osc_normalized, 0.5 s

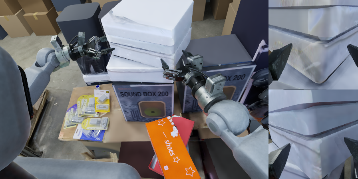R 515 -210 498, 89 46 3, 46 -89 1, 88. L 624 40 497, 28 -96 2, -96 -28 -1, 88. Camera -4 -193 921, 63 19 -75, 11 -98 -16

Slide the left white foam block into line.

[0.019, 0.132, -0.100, -0.014, 0.034, 0.009, -1.00, -0.098, -0.100, -0.104, 0.030, 0.001, 0.013, -1.00]
